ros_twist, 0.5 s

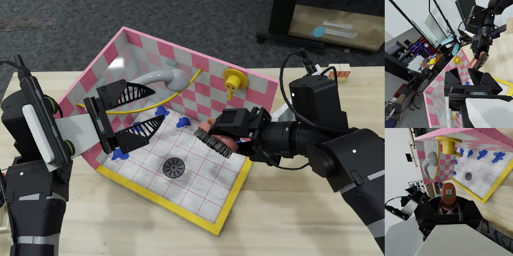R 294 -1 298, 30 79 -53, -12 -52 -84, 57. L 313 131 382, 46 -88 -8, -74 -34 -58, 40. Camera 8 7 843, 49 9 -87, 5 -100 -7

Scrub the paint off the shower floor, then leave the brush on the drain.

right_twist: {linear: {x: 0.038, y: 0.005, z: -0.130}, angular: {x: -0.49, y: -0.51, z: -0.06}}
right_gripper: {position: 0.044}
left_twist: {linear: {x: 0.080, y: 0.116, z: 0.019}, angular: {x: -0.01, y: 0.47, z: 0.53}}
left_gripper: {position: 0.040}
